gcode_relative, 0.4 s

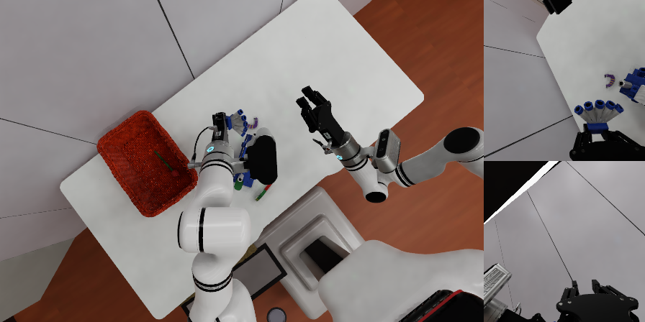R 442 -139 329, 88 17 45, 37 -84 -40, 29. L 527 26 258, 52 -39 -76, -67 37 -64, 22. Camera 381 80 825, 8 -6 -100, -61 -79 0

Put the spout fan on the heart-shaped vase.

T1 G91 G1 X0.0 Y0.0 Z0.0 A0.0 B0.0 C0.0 S28.2
T2 G91 G1 X-7.5 Y-39.7 Z21.9 A-7.2 B5.6 C7.8 S0.0
